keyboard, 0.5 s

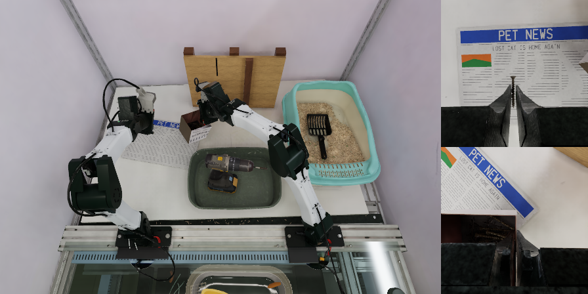R -104 829 633, -56 65 52, 80 25 55, 3. L -311 821 595, 11 69 72, 97 6 -22, 5. Camera 949, -3 86 51, 100 3 0

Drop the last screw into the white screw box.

R> x3 L> d55 r39 w2 i4 e17 j2 x5
